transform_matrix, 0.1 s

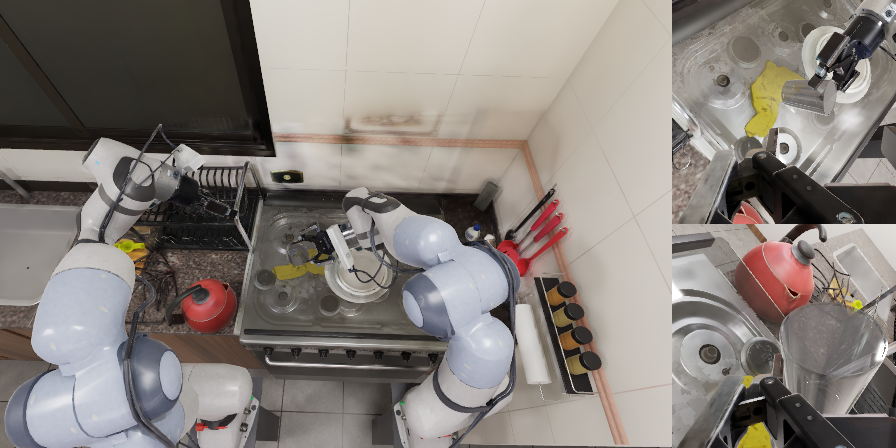R 434 109 210, -18 88 -44, 63 45 64, 68. L 446 290 431, 13 -63 -76, -64 -64 42, 80. Camera -95 -1 1251, 53 -1 -85, 3 -100 3
right matrix: -0.756 0.629 -0.184 0.434 0.156 0.446 0.881 0.109 0.636 0.637 -0.435 0.210; gripper: 0.068
left matrix: 0.761 -0.636 0.128 0.446 -0.432 -0.644 -0.631 0.290 0.484 0.425 -0.765 0.431; gripper: 0.080

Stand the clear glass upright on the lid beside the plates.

right matrix: -0.347 0.923 -0.166 0.428 0.377 0.300 0.877 0.134 0.859 0.242 -0.452 0.187; gripper: 0.028
left matrix: 0.769 -0.629 0.115 0.442 -0.434 -0.646 -0.628 0.294 0.470 0.433 -0.769 0.436; gripper: 0.079
